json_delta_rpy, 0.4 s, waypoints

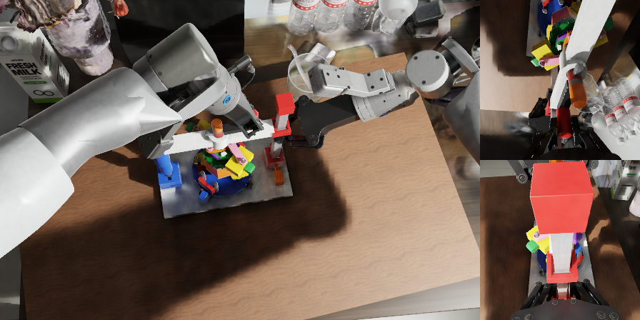R 470 -120 219, 4 87 -49, 100 -4 1, 14. L 472 -71 309, 9 -36 -93, 97 24 0, 19. Camera 169 19 1042, 31 -7 -95, -23 -97 0

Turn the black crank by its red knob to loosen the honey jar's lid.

{"right": {"position": {"x": 0.1, "y": -0.2, "z": -0.1}, "grip": 0.04}, "left": {"position": {"x": -13.2, "y": 3.0, "z": -0.9}, "rotation": {"roll": 0.0, "pitch": 0.4, "yaw": -0.1}, "grip": 0.08}}
